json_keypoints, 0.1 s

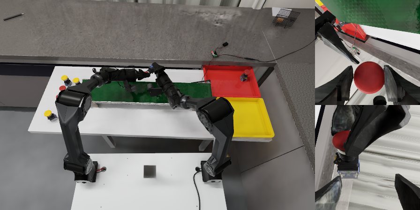R 458 -34 201, 90 43 -7, -2 19 98, 71. L 454 22 164, 34 -83 -44, 54 56 -63, 37. Camera -153 -37 896, 50 0 -87, -1 -100 0
{"right": {"points": [350.3, -85.8, 208.6, 459.2, -42.8, 156.3, 457.3, -25.2, 245.2]}, "left": {"points": [412.9, 121.5, 216.3, 469.3, 37.7, 145.7, 438.9, 6.1, 181.5]}}

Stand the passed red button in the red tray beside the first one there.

{"right": {"points": [354.4, -84.0, 207.2, 465.6, -42.5, 158.0, 462.0, -27.0, 248.2]}, "left": {"points": [416.2, 116.9, 235.3, 471.7, 24.1, 179.2, 449.5, 3.0, 207.8]}}
